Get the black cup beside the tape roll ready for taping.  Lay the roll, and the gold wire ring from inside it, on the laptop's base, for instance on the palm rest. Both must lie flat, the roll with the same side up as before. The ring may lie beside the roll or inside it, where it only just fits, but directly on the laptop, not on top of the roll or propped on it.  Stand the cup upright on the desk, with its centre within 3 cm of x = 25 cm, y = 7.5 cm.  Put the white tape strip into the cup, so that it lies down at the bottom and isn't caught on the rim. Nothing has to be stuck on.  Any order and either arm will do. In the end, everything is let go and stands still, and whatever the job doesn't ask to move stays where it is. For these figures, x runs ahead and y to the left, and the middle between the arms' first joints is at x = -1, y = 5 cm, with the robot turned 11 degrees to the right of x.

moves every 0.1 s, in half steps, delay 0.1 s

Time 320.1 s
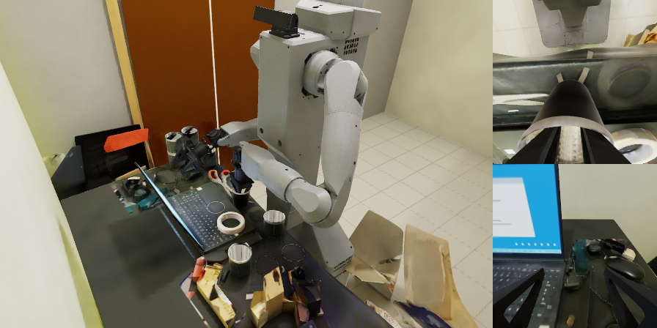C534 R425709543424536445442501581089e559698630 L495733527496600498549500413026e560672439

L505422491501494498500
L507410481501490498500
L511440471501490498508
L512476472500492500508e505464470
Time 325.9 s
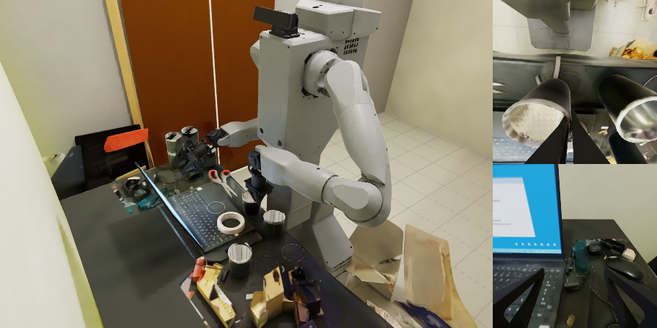C534 R425709543424536445442501581089e559698630 L515724502501600499560499420005e586656423

L512512500
L512514500
L513518498e521512508
L514518497e524512510
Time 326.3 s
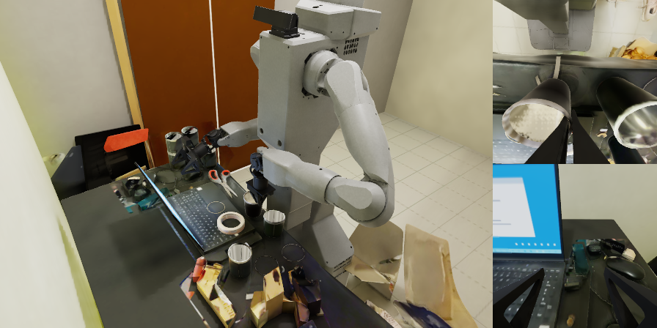C534 R425709543424536445442501581089e559698630 L515725501499600499559500420005e589656424

L517520499
L516514501
L509508501501500498524
L506506501501500498524
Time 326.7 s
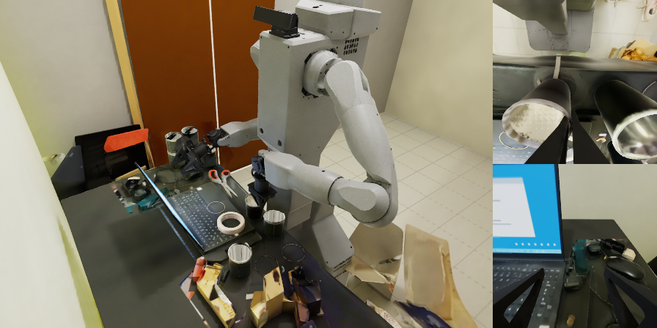C534 R425709543424536445442501581089e559698630 L516727501500600500560500420009e591657424

L506506501501500498519
L508506503
L508506503
L505504503
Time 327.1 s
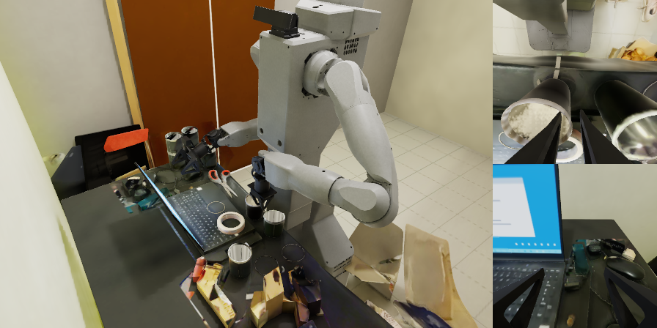C534 R425709543424536445442501581089e559698630 L516727501500600500560500420027e591657424

hold
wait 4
L500468500
L503438499
L509404489
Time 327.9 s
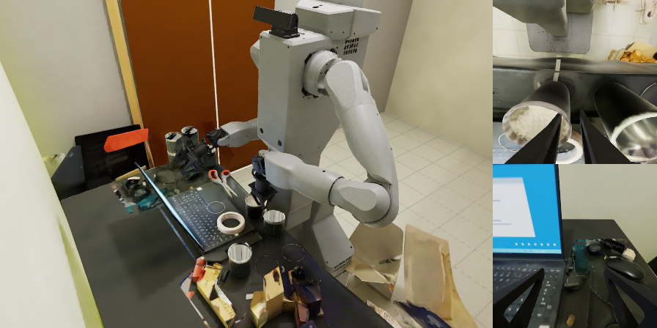C534 R425709543424536445442501581089e559698630 L518723502502600502559500419027e592655423

L511388474
L526408457
L539434449
L530468462
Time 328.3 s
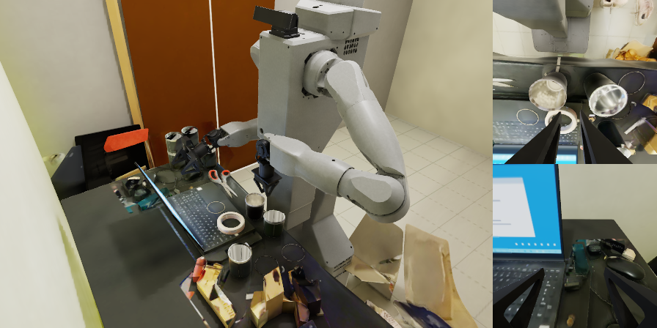C534 R425709543424536445442501581089e559698630 L522705496500600501559501419027e597647420

L514488481
L498496499
L495496504
L496496502
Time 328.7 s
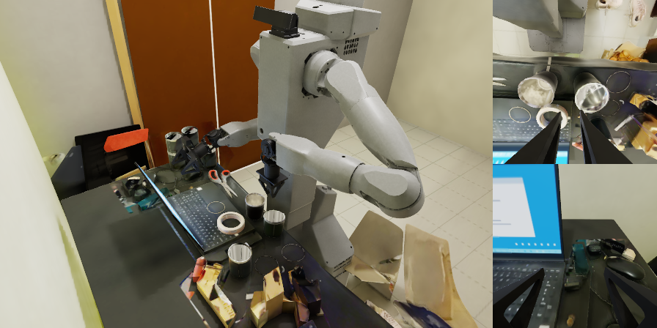C534 R425709543424536445442501581089e559698630 L524704493501600500560499420027e602643418

L496496502
hold
hold
hold
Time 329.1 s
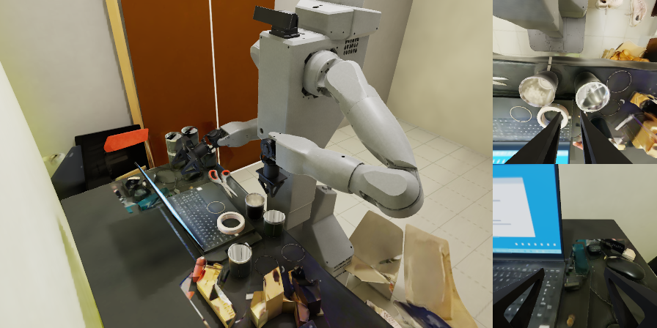C534 R425709543424536445442501581089e559698630 L524704493501600500560500420027e601643418

hold
hold
hold
hold
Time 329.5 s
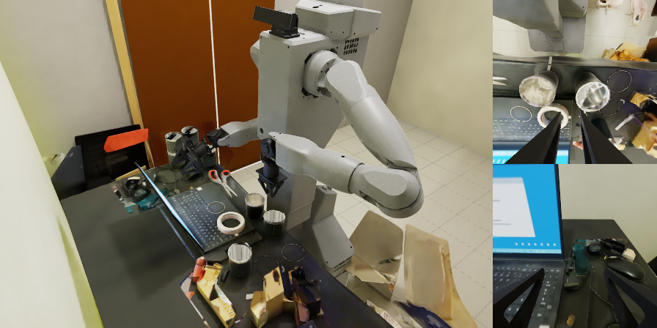C534 R425709543424536445442501581089e559698630 L524704493501600500560500420027e601643418

hold
hold
hold
hold
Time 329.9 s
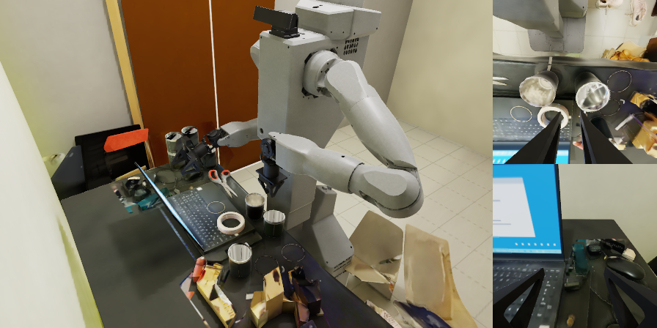C534 R425709543424536445442501581089e559698630 L524704493501600500560500420027e601643418

hold
hold
hold
hold
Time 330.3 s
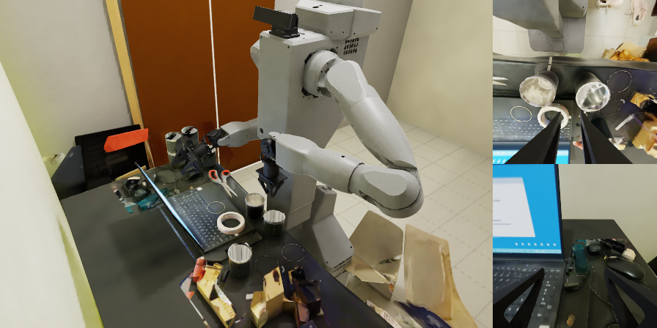C534 R425709543424536445442501581089e559698630 L524704493501600500560500420027e601643418

done
